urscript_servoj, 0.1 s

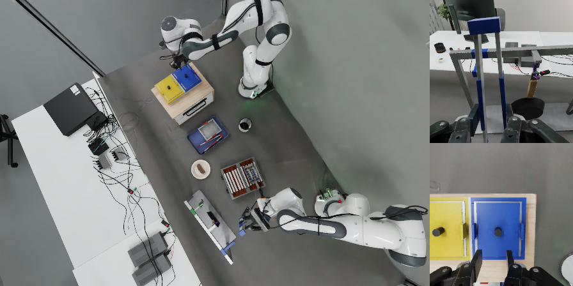R joints -14 -21 -11 -123 -6 102 62, 399 -721 380, -5 -1 -100, -99 -15 5, 33. L joints -35 -7 0 -134 87 144 -110, 558 249 319, 84 13 -52, 14 -99 -1, 34. Camera 563 -58 1479, -8 -15 -99, -86 50 0
servoj([-0.2495, -0.3587, -0.1876, -2.1502, -0.0970, 1.7889, 1.0736]) # right
rq_move(154) # right
servoj([-0.6078, -0.1179, 0.0054, -2.3442, 1.5145, 2.5096, -1.9282]) # left
rq_move(151) # left

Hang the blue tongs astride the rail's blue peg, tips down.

servoj([-0.5764, -0.1296, 0.0204, -2.3644, 1.7191, 2.5081, -2.0977]) # left
